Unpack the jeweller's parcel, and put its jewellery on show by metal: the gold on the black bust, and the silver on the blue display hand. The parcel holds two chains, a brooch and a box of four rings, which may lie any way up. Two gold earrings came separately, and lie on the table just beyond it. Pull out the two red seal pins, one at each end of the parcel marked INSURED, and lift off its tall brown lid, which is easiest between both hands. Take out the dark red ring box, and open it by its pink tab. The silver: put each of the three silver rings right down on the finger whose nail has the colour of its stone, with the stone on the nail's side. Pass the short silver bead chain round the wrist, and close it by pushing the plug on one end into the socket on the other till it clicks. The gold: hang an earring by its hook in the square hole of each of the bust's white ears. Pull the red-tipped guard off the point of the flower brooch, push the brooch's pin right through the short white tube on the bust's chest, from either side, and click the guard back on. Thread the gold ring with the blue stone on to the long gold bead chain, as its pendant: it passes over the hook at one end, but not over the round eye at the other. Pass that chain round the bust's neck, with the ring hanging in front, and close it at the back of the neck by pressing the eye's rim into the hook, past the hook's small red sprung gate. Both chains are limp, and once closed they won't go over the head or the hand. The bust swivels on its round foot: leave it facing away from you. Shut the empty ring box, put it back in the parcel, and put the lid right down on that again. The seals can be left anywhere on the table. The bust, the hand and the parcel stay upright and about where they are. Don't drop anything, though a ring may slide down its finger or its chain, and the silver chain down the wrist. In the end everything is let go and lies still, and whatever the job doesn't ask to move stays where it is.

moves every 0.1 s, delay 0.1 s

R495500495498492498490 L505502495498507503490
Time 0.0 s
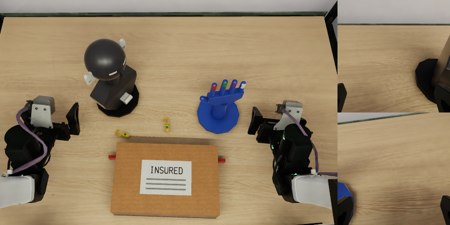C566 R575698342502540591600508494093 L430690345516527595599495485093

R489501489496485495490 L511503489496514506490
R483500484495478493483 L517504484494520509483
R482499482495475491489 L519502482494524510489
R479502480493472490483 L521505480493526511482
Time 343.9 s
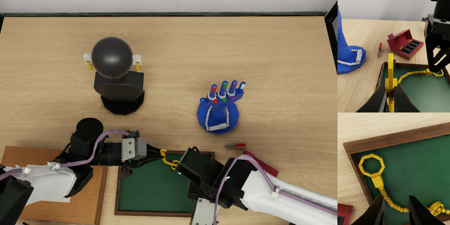C566 R523704285489599509402487515026 L499687306597523504504500400010

R512507496501495493500
R512506496500497494500
R511506496499497494500
R511506495499497494500
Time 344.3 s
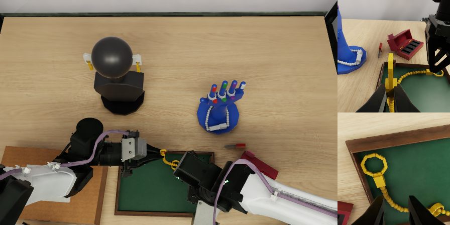C566 R524704286490599511402489514026 L499687306597523504504500400010

R510505495499497494500
R509505495498498495500
R507503496498498496500
R505503497498499497500
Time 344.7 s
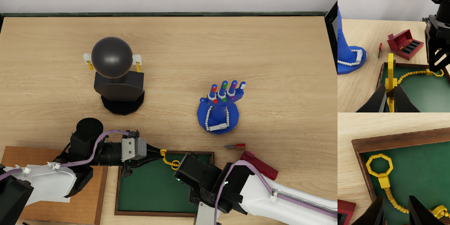C566 R525705285492599511401491511026 L499687306597523504504500400010

R503502498
R502502499
hold
hold
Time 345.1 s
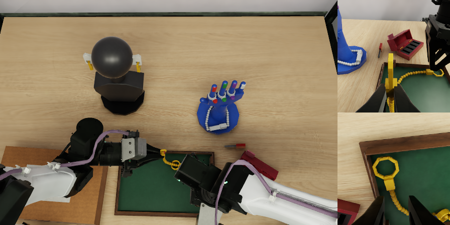C566 R526705284494599510401493511026 L499687306597523504504500400010

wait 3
R499506501500500500500
R500511501499499499500
R500513500
R499513501499499498500
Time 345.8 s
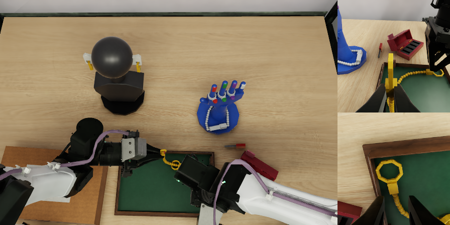C566 R527707284497600508401496510026 L499687306597523504504500400010

R496510502
R495508503500500500500
R495508503500500500500
R496508503500500500500
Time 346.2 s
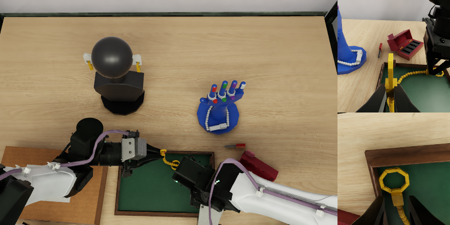C566 R528710284500600506400500510026 L499687306597523504504500400010

R496508503499500500500
R496506503
R496503502
R496500502
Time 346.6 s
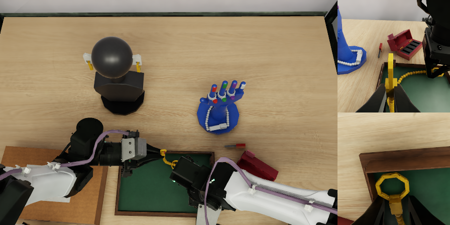C566 R528713284502600505400502510026 L499687306597523504504500400010

R496499502
R496499502
R496499502
R496499502
R497499502
R498499502
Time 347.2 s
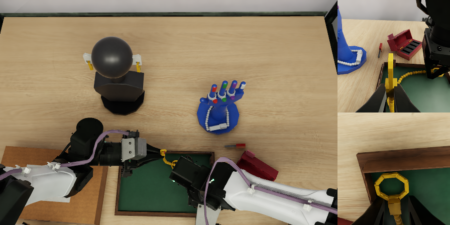C566 R527713284501600505400501509026 L499687306597523504504500400010

R498499501
hold
hold
hold
R499499500500500500474
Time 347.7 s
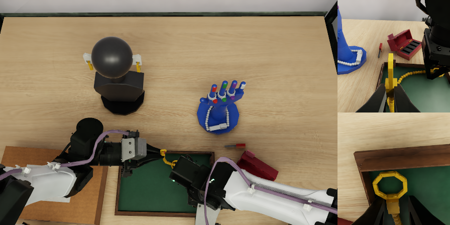C566 R527713284501600506400500509026 L499687306597523504504500400010

R499500500500500500474
R499500500500500500486
R499500500500500500490
R499500500500500500490
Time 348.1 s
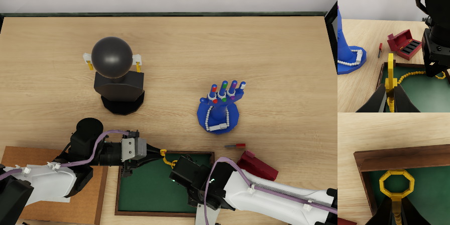C566 R527713284501600506400500509010 L499687306597523504504500400010

R499500500500500500490
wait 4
R497485503499506505490 L494492501500496500490
R495471505498512511490 L487484501500493500490
R493462508496517516490 L481477502500490499490
R493458508496520519490 L477472506500486499490
R493464507494520518490 L477477511499484500490
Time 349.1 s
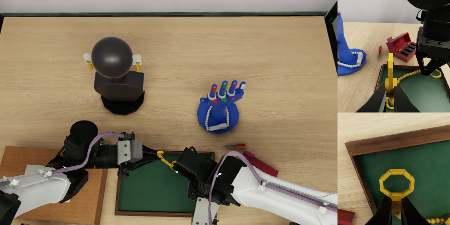C566 R524704288488599506403487521010 L496680304598520508507503400010

R493472504493520517490 L477486512497484501491
R492477505492521518490 L480493512496485502491
R490478506492521519490 L482497512495486502491
R489476508493522520490 L484497512495488501491
